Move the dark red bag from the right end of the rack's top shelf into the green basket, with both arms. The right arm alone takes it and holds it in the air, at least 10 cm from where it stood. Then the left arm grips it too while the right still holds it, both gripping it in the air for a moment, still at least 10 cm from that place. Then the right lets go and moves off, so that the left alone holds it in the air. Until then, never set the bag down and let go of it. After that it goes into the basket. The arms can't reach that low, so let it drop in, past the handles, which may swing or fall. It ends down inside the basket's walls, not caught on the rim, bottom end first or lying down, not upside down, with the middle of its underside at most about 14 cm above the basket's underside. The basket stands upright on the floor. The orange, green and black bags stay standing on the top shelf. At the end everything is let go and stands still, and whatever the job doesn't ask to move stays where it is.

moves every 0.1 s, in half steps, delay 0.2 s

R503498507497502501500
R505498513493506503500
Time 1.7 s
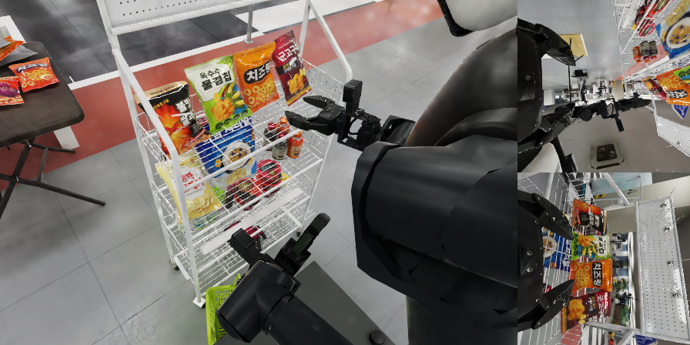C548 R531638444425514565565499576093e649618351 L553658354563509577514401500093e554614255

R511492530487512505500e506500526
R513488541481516506500e507500536
R515482549478518507500
R518480556473522511500
R522478564472524510500e475508529
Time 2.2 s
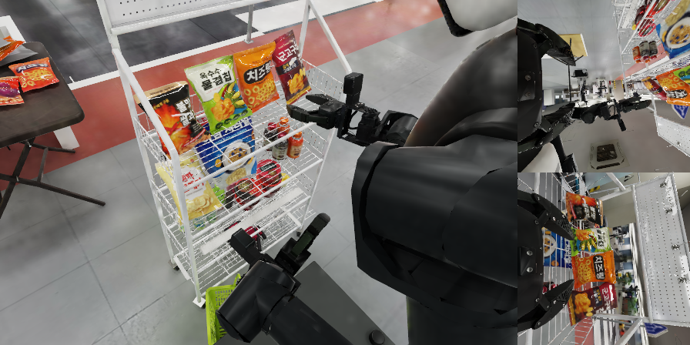C548 R534638452432521570573513567093e648618355 L553658354563509577514401500093e554614255

R524476565472524510500e479506544
R522474566474522509500
R521476565473524511500
R522476566473526511500e459504542
R522476566473526511500e464500556
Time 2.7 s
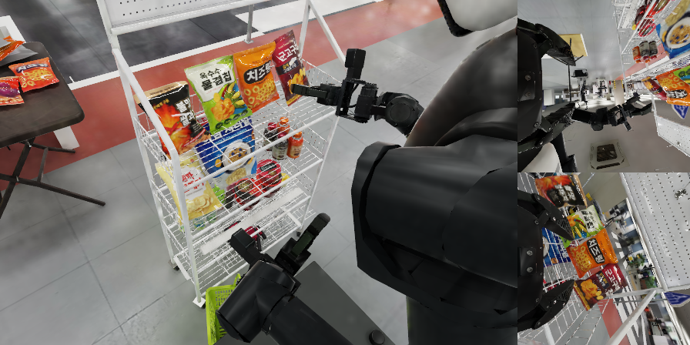C548 R539635465443534575582533547093e641620361 L553658354563509577514401500093e554614255

R527482567473524508500
R524482565472524510500
R522480566472524512500e455490559
R521480565472524512500e467484569
R526482569473524508500
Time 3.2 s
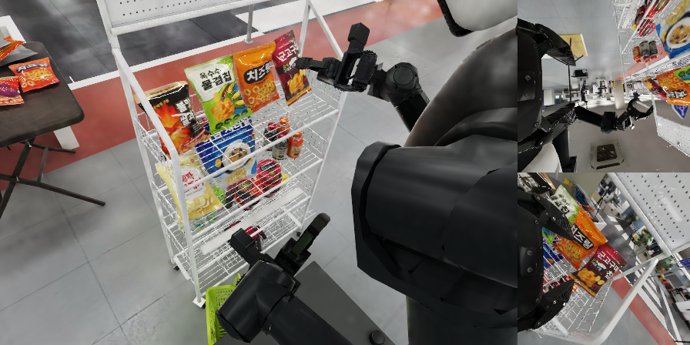C548 R544631480456550574585550517093e628620372 L553658354563509577514401500093e554614255

R522480566472524510500
R519480564470524511500
R516484562470524511500e475464572
R505486559470524511500e482460575
R502492557471524507500
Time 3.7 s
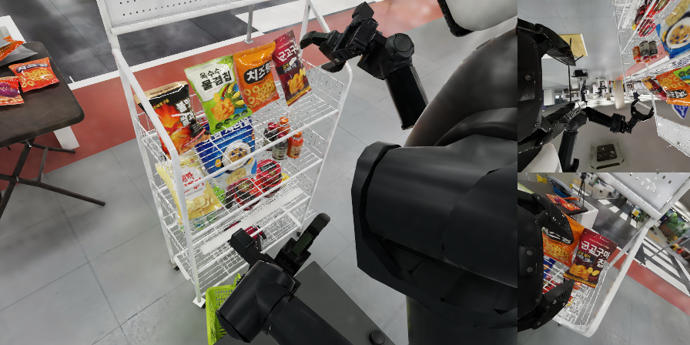C548 R550628495466566567580557485093e616614387 L553658354563509577514401500093e554614255

R483494549472522510500
R474494548470524511500
R473498542472522510500e468442561
R476496535477518509500e483446556
R491500530483514503500
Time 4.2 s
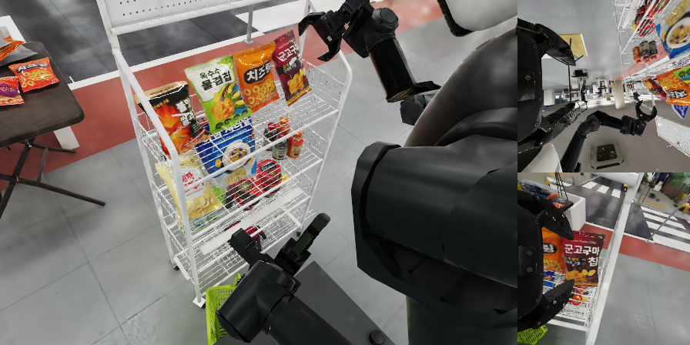C548 R548627507472579554569556454093e607603402 L553658354563509577514401500093e554614255

R487500523485510504500
R488498518488510504500
R490498515488508504500
R490500510491506503500e502470526
R494500513491508503500e506470526
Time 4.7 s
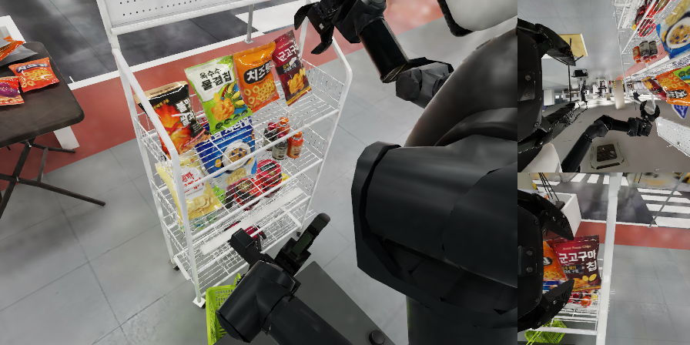C548 R545627514475586545560551438093e602592411 L553658354563509577514401500093e554614255

R499502516493508500500
R494500513492506502500
R498498506
hold
hold
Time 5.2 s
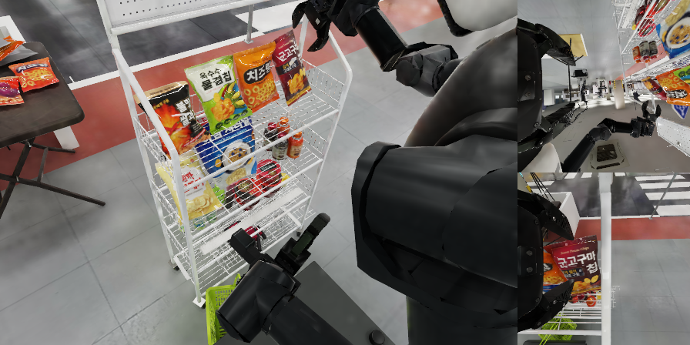C548 R543626517475588540555547432093e601586416 L553658354563509577514401500093e554614255

hold
R498520511502500501500
R495538521
R495560525503498499500
R490564529
R494554520
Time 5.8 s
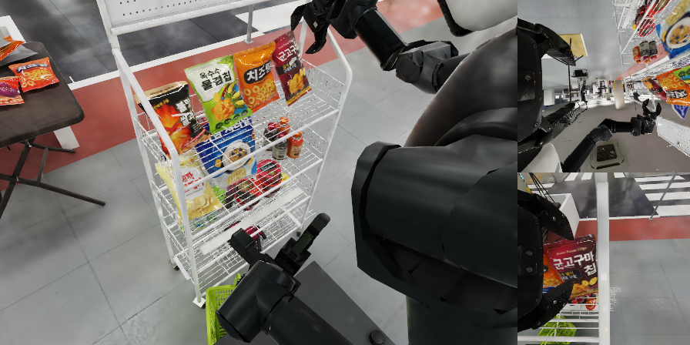C548 R542631520473587542555549432093e600584417 L553658354563509577514401500093e554614255

R502540504
R508536496
R522528479
R531514465
R535504463
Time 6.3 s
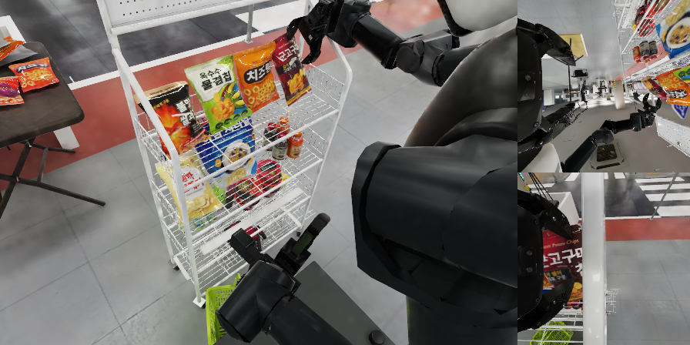C548 R542643521474587542555549433093e601583417 L553658354563509577514401500093e554614255

R535504463e550562469
R534504465e550552473
R533506469
R523504474
R519504479
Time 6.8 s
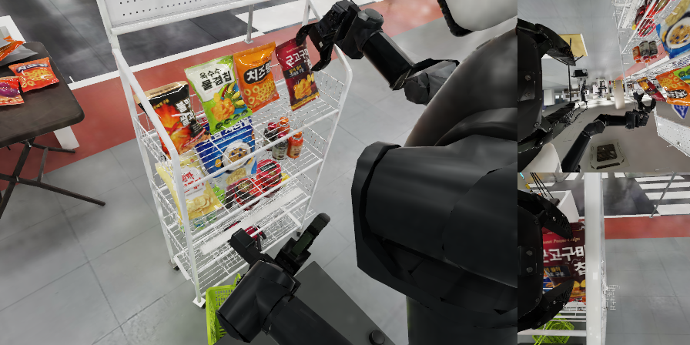C548 R550643513473587542555549433093e609595411 L553658354563509577514401500093e554614255

R517502485
R515502486
R513502487e527510496
R512502489e530508499
R514502490
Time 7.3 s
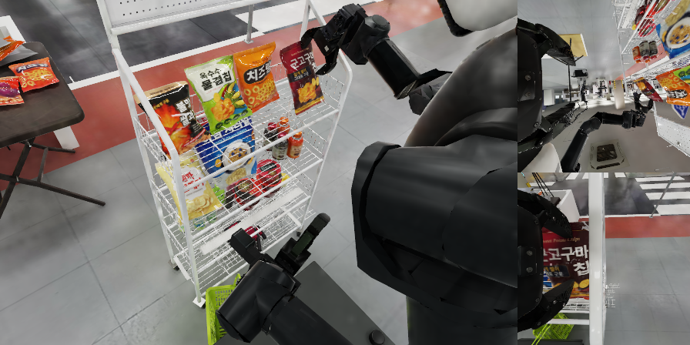C548 R553643509473587542555550433093e614601407 L553658354563509577514401500093e554614255

R510504490501500498460
R508504491500500500460
R506504495500500500460
R505506496498500499460
R505516493497500498460
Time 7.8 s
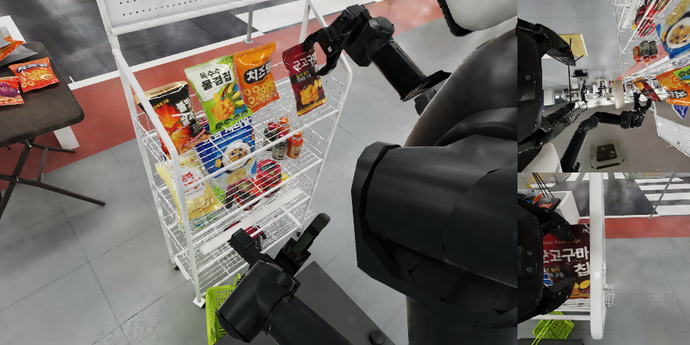C548 R555642507473586543555551433077e618602407 L553658354563509577514401500093e554614255

R505516493497500498460
R505516493497500498460
R505516493
R505516493
R505516493
R508508488500500500490
R511498481
R519484462505502503490
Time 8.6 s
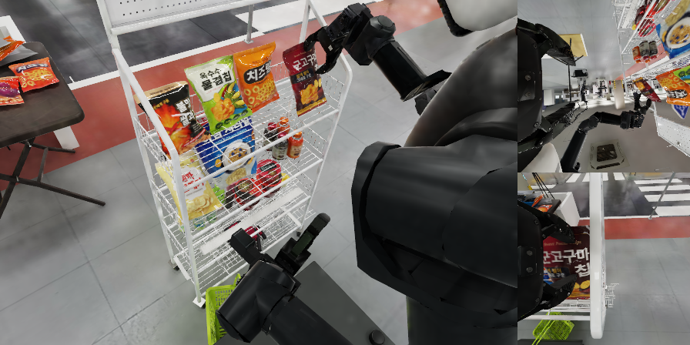C548 R555641507473586543555551434073e618603406 L553658354563509577514401500093e554614255

R525472446507504507460 Le482496483
R518486459504502505460 Le476496479
R521492456505502503460e548522470 L498506496499502502500
R528490444507504505460e560526459 L498506499499502504500
R530490435507502505460 L496504502501500506500
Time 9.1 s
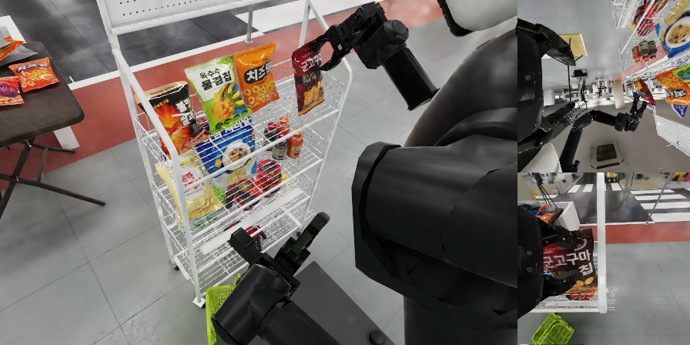C548 R560634500470582549550557435050e625609399 L552658354563509577515401500093e551613253

R529492433507502505460 L495506504502502511495e478494480
R535494432507502505467 L495508504503502514495e466492475
R536488433508504506477e561516443 L494510501501504513500
R527486460505504503481e549504471 L498508499500502507500
R521486459504500501481 L493508503501502513500
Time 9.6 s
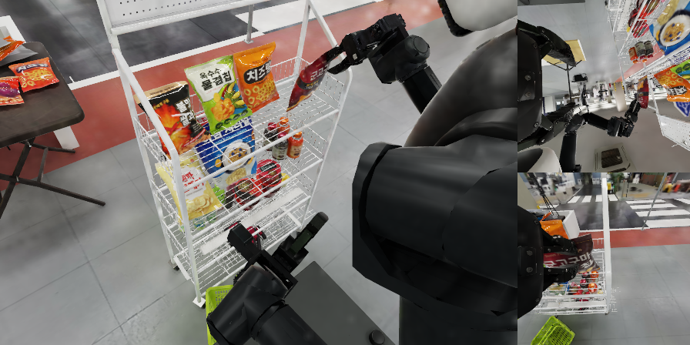C548 R568629484467576556544565438020e637615386 L551660355563514576524403498089e547612249

R526482448504502501481 L488512507502504518500e471494482
R531482437 L488512507503504521500e465492481
R526484433503502502490e548500455 L488514507503504524500
R523488431504502501490e551494457 L490512508504506522500
R518492428504498498490 L488514507504506522500
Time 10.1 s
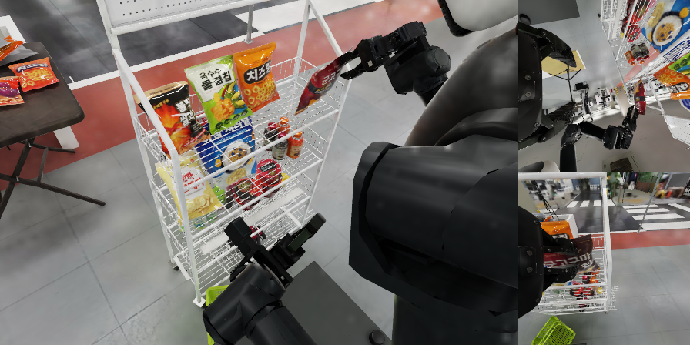C548 R574626472468574559543567439020e646616377 L548663356562521576537407496088e542611247

R508502425501494496490 L484514509503504524494
R505506426502492494490 L487512508503504524494
R500514425499492494490 L489512509503504524494e475492487
R498518426499490494490e540486462 L487514508503504524500e473492486
R496528427497490493490e541482468 L488514507503506524500
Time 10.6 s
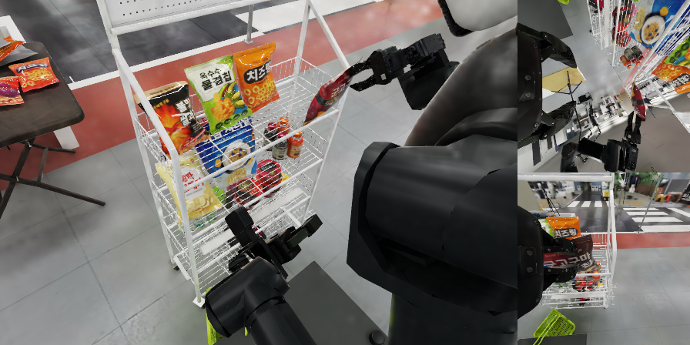C548 R578625455469574560546567442020e656615366 L545666359559532574555417492084e539611245

R497534430496488492490 L489512509505506525500
R493540432494488491490 L489512512506504523500
R492542437494488491490 L489512512504504522500
R489548439493488493490 L490514510503504524500
R489550442491488492490 L491512513503506524500
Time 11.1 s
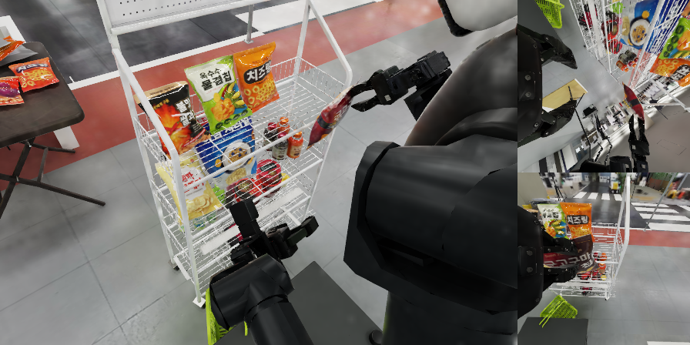C548 R577633439469578555555562444020e663612358 L541670361554541573571431487082e535609243

R486554447491488492490 L494512515503506524494
R481558453492488490490 L495510518503504524494
R477562455492488490490 L498510518504504522494
R473560458492488490490 L499512519504504522500
R469558464494488491490 L498512521505504525500
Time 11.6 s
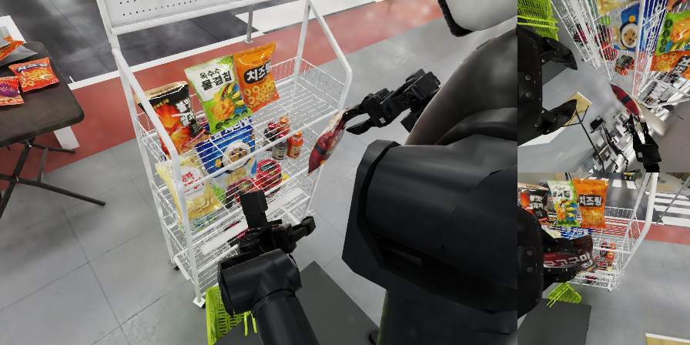C548 R573647425470584545566552446020e664611353 L539674365546551573584449482077e534609243

R464560468494486491490 L503510521505506525500
R462560471494486491490 L503512521504506522500
R460560473494488491490 L501512523504504522500
R459556475496488492490 L501514520504504522500
R459556475496488492490e470514523 L504512519504504522495
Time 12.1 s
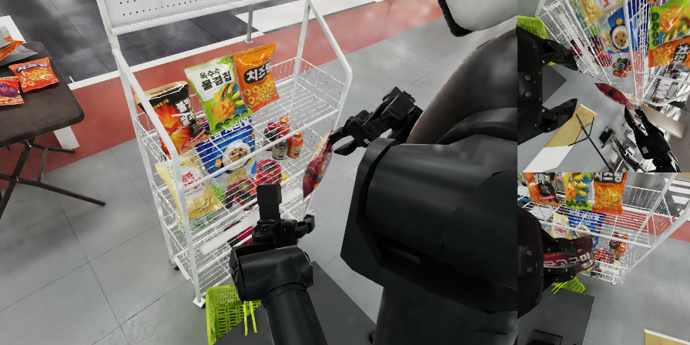C548 R566661418473588538575544451020e660614354 L538677369538557573592467478076e533610244

R458558476495488489490e466514528 L503514521503504524495
R460558477495488489490 L503514521501506523500
R458556476497486491490 L503512521503506521500
R458556476496486492490 L500512522504504522500
R458556476494488491490 L502514518503504521500
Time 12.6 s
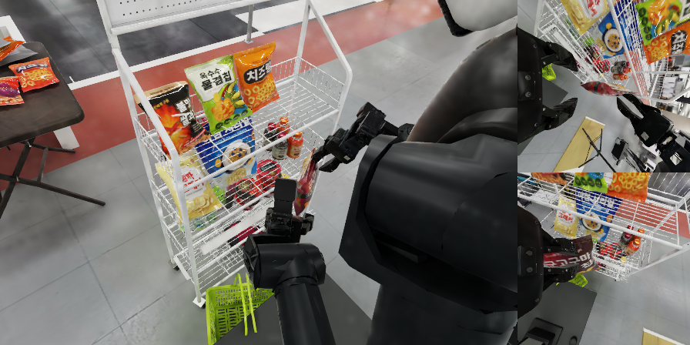C548 R557675412477592532583536457020e652617358 L538681374528562573596487474072e532611247

R459554479495488489490 L505512518502504518500
R460552477497488491490e460508531 L502508518503502517500
R473532486498492496490e479502531 L502506511503502509500
R480528491498494496490 L503504509503502507500
R480528491499494494490 L499506509502502508500
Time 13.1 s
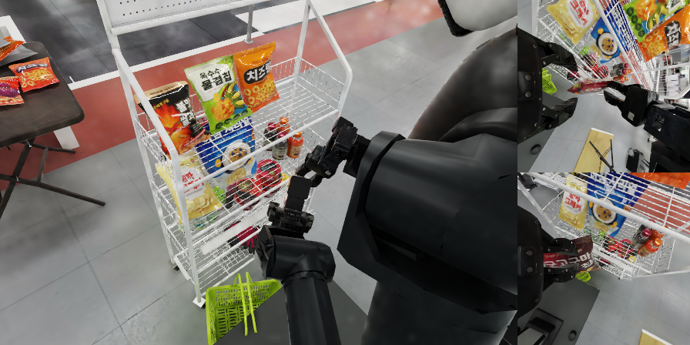C548 R548688406481595526589527464020e642620362 L538683379519564574596504471071e532612250

R476528486499494494490 L502504508502502508500
R479522488499494497490e480500522 L500502507500500507500
R484518491499494497490e486498527 L501502506
R489514498 L501500506502500504500
R488512497499496497490 L499500504
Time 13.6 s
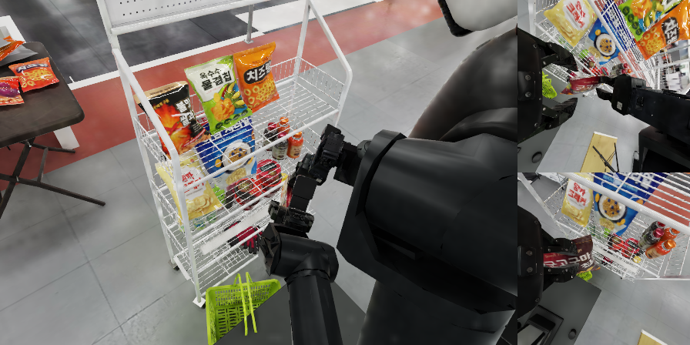C548 R543695403484596523592523467020e637621365 L538685380516565575595510471071e532613251

R489512495 L501504503501502503500
R489510495 L501504503
R490510493498496499490e491496523 L499502504499500504500
R492508494e492496529
R495502504
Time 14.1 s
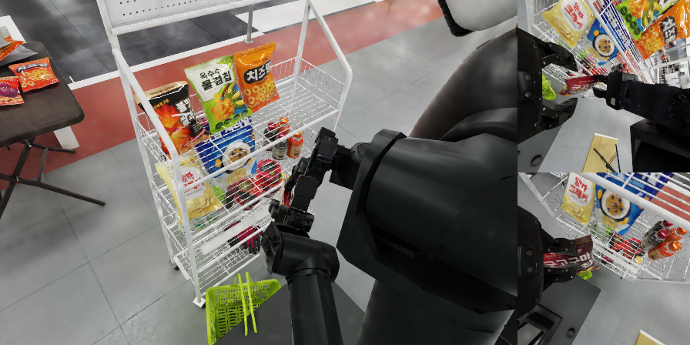C548 R542698402485596522593521469020e634621368 L538685381515564575595513470071e532613251

hold
hold
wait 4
L500508507503500499500
L501518513506500499500
L502536518508500498500
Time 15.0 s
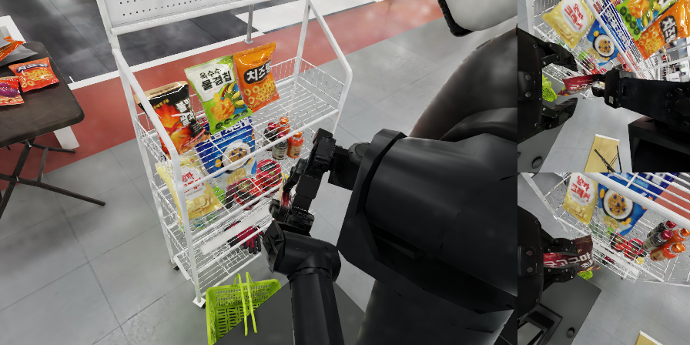C548 R541699402485596522593521470020e633620371 L538685382514564576594514470071e532614253

L502544526509500497500
L499546526507500497491
L497538525504500498491
L497532522503498499492
L498526518
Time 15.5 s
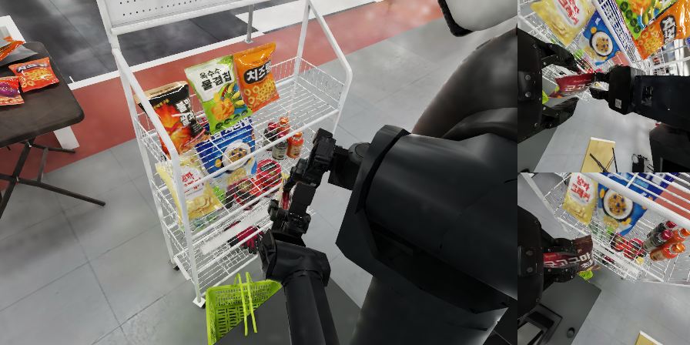C548 R541699402485596522593521470020e633620371 L538693387515558580595515471068e532616258

L501522513503500499500e483504522
L499516512e478502519
L497518508
L499514509
L500512507
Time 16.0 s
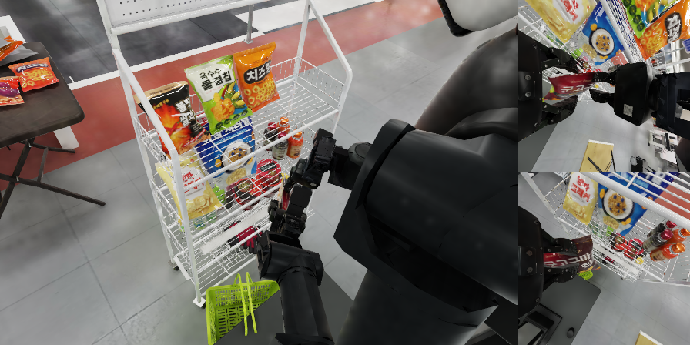C548 R541699402485596522593521471020e633620371 L538698392515556581595515472062e531617264

L500512507503500499500
L499510504
L500510500500500500460e485500507
L500502500500500500460e485498504
L498502499500500500460
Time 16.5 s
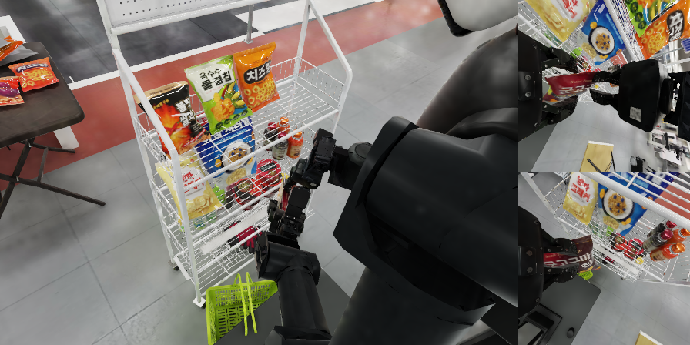C548 R541699402485596522593521470020e633620371 L538701394515555582595515473059e530618267

L497502498498500499463
L497502498500500500472
L496502499500500500474
L496502499500500500474
L496502499500500500474
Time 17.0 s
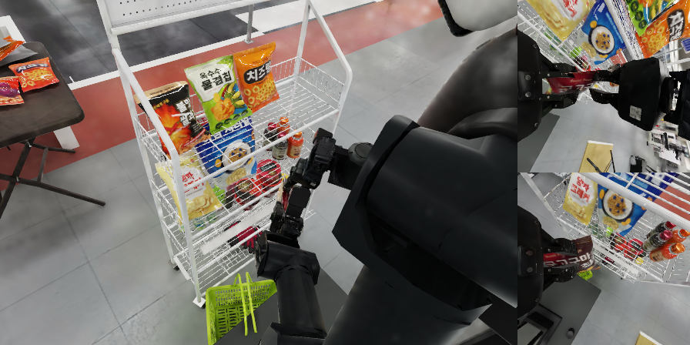C548 R540699402485596522593521470019e633620371 L539701394515555582595515472027e529618267

L496502499
L496502499
L496502499
L496502499
L496502499
L496500499
L496500499
L496500499
L496500499
L496500499
L496500499
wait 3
R500500500500500500515
R500500500500500500515
R500502500500500500514
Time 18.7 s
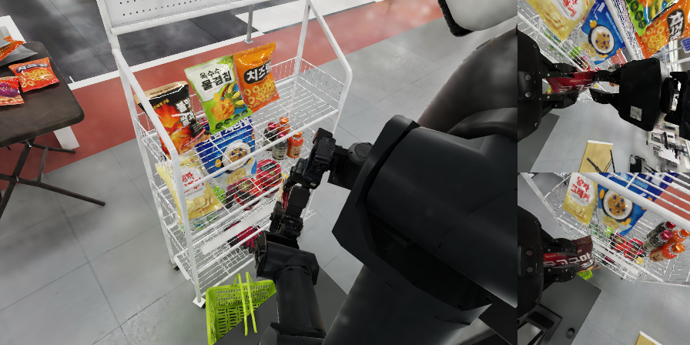C548 R540699402485596522593521471020e633620371 L539701394516555582595515472027e529618267

R500500500500500500506
L504500501
L504500501
L504500501
L504500501
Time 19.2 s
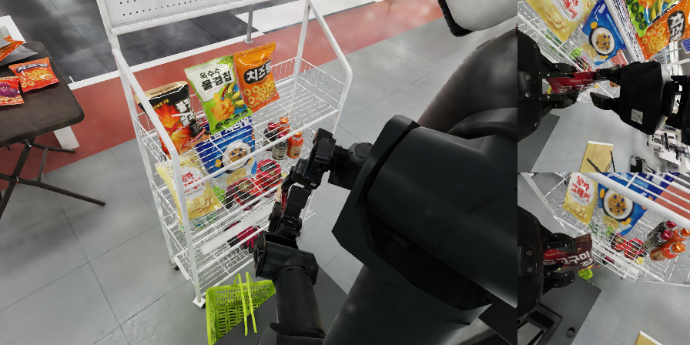C548 R541699402485596522593521470033e633620371 L538701394515555582595515472027e528617267

R500498500500500500525 L504500501
R500496500500500500525 L504500501
R504476498500498500531 L504498501
R507460497502496501520 L504498501
R512450501502488501513e533488533 L502504497
R521448502502482501506e542482541 L499508494500498500490e487498501
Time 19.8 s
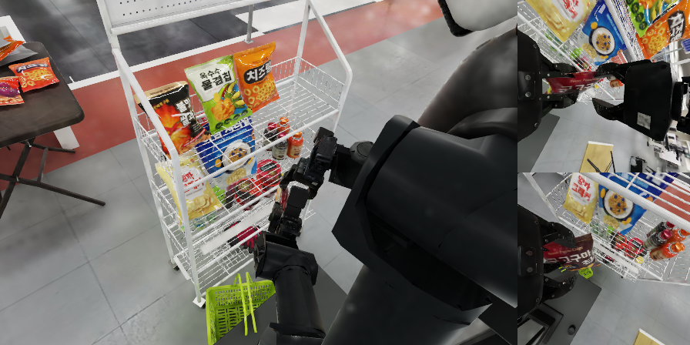C548 R542696401486597521594520471061e635619372 L537701394515555582595515472027e528617267

R528456516503476502500 L489518488498494499490e486498500
R532470520501470503500 L482524480498494499490
R541484528502468501500 L469534467498492499490
R541486533503468502500 L459540457498488499490
R538490529502472501500 L453542448498484499490
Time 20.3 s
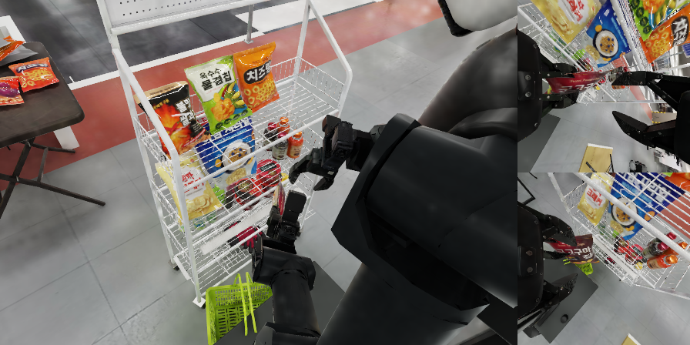C548 R549687402482597517597520491070e646614382 L535704391512555583596515476027e527617267

R536492529502474501500 L454538447499484497490
R531490526502474501500 L454536444498484496490
R531488529504476501500 L451534444497484498490
R528488526503476502500 L454530447498486499490
R527486524502476501500 L456530448498486499490
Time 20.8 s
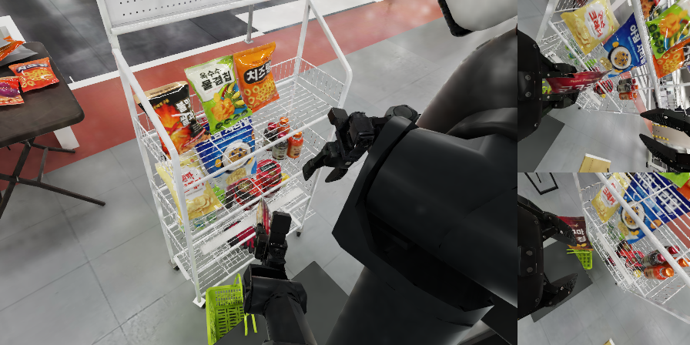C548 R559686406478597512597520515070e658604393 L523712380502555584599513489027e527617264

R528484526502478501500 L454532447497484498490
R527474524502478501500 L452530446498484496490
R529466522502478501500 L452530446499484497490
R524464521503480502500 L456530448499486497490
R513478516503490502500 L475520469498492499490
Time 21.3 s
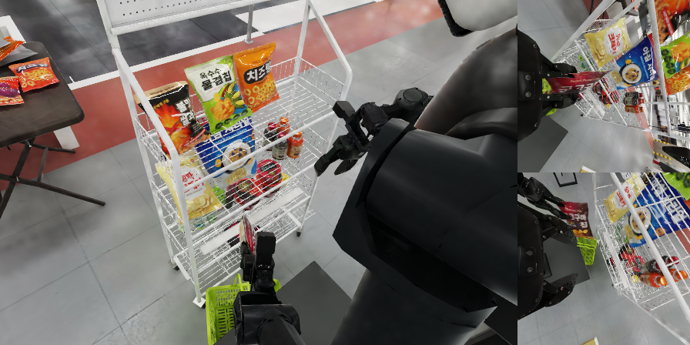C548 R568682410475597506591521537070e664594401 L509720367490555583599511504026e528616262

R504486508502494501500 L480514476498494499490
R502488504 L478510480499492497490
R502486508502496501500 L475516473498492499490
R502488508501496503500 L482512480500494500490
R499490504 L487510484499494497490
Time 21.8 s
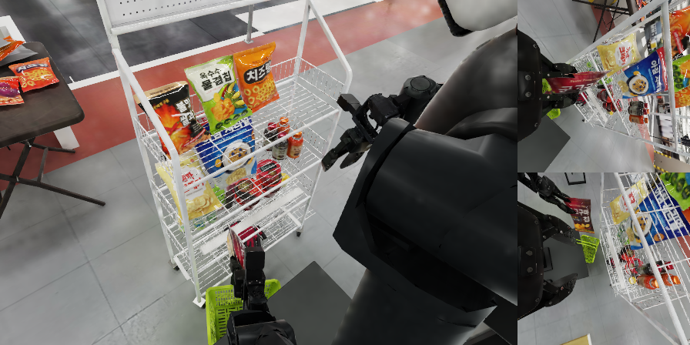C548 R571678412475597506588520543070e667588404 L503723360485556581599510511026e528617263

R500492507500498500500 L489506488
R501492503 L492504490
R500492507502498501500 L492506490500498500490
R500494507 L491506492
R499494504 L491506492500496500490e490500508
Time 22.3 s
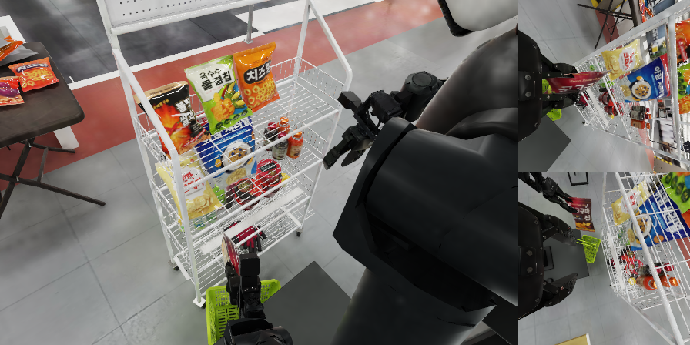C548 R571677413475597505587521545070e668586405 L500725356483556581598510514026e528617264

R499494504502498501500 L493504493
R498496503 L501502496
R496496502
R496496502
R496498502
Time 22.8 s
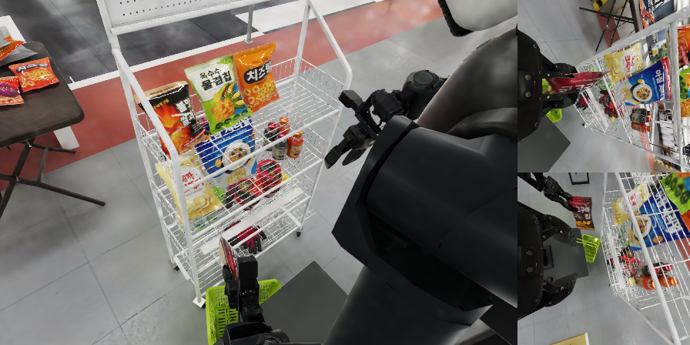C548 R572676413475597505586520546070e668585405 L498726355481556580598510517026e527617266

R497498505
R497498505
R498498503
R498498503
R497498505
R498498503
R498498503
R498498503
R495498504
R495498504
R498498503
hold
R498498503
R498498503
R498498503
hold
L497500501
L496500499
L493500500
L491500499
L491500499
L493500500
L494500501500498500532
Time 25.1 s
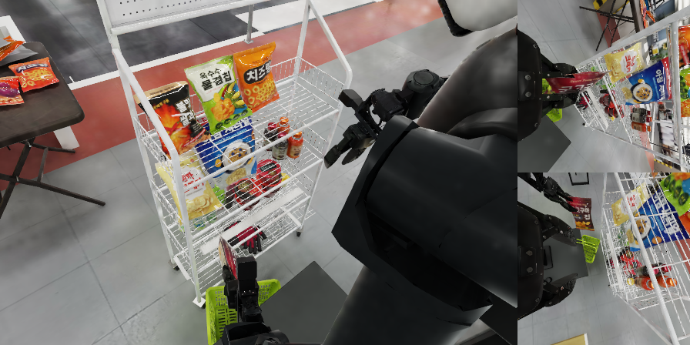C548 R572676413474596505586521546070e668585406 L498726354481556580598510516026e527617266

L496498502500498500532
L498498503500500500529
L497500501500500500514
L497502498500500500505
hold
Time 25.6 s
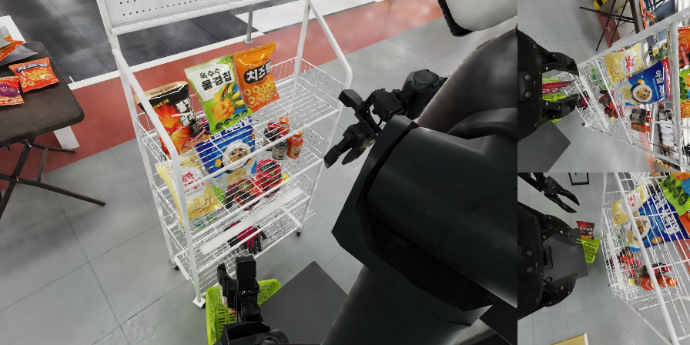C548 R572676413474596505586521546070e668585406 L497726355481556580598509516054e526617266

hold
hold
hold
L499490497500498500509
L500482493500500500509
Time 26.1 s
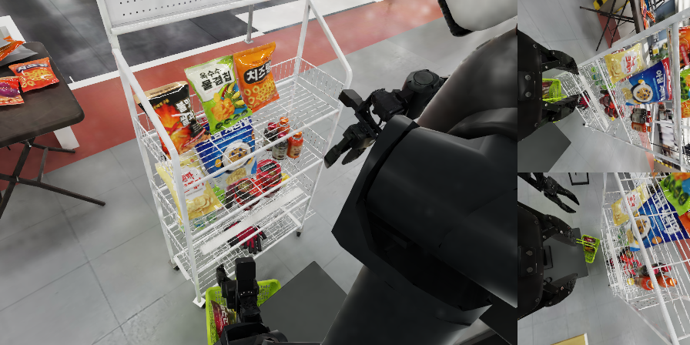C548 R572676413474596505586521546070e668585406 L497726354481556580598509516057e526616264

L504462481500500500515
L505450472500500500511
L509442470500500500509
L510444468
L509456477
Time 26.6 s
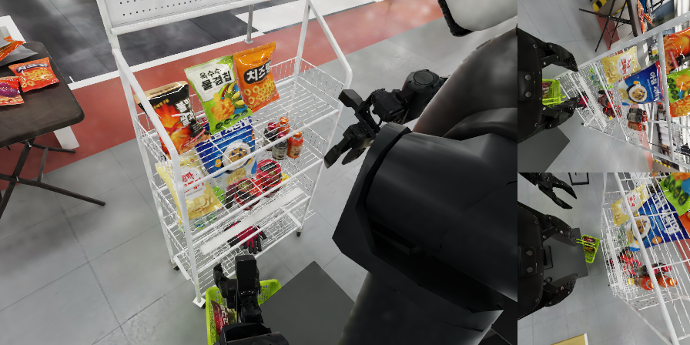C548 R572676413474596505586521546070e668585406 L497718352481556581598509517071e525613253

L508472481
L504488491
L502496494
L499500497
hold
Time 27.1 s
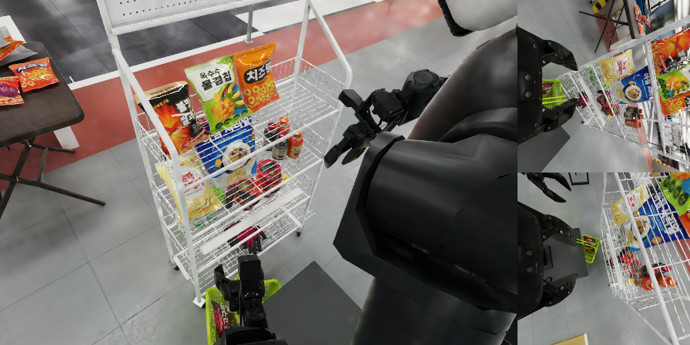C548 R572676413474596505586521546070e668585406 L499710348481556581598509517075e523607243

hold
hold
hold
hold
hold
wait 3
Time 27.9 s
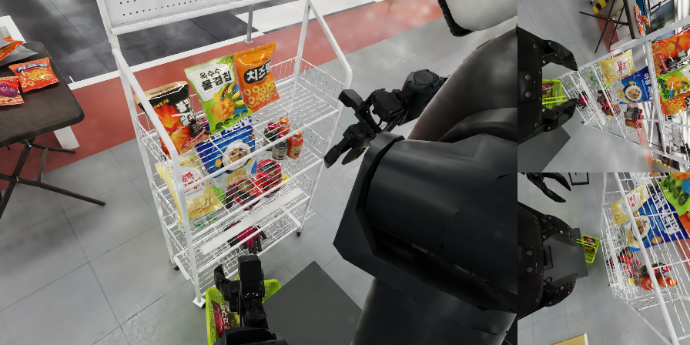C548 R572676413474596505586521546070e668585406 L499710347481556580598509517075e523607243

hold
hold
hold
hold
hold
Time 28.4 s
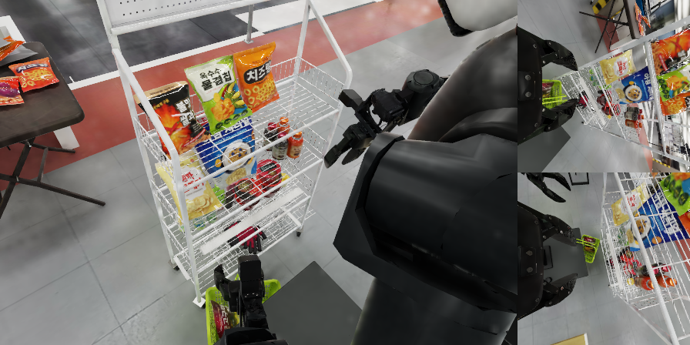C548 R572676413474596505586521546070e668585406 L499710347481556580598509517075e523607243

done
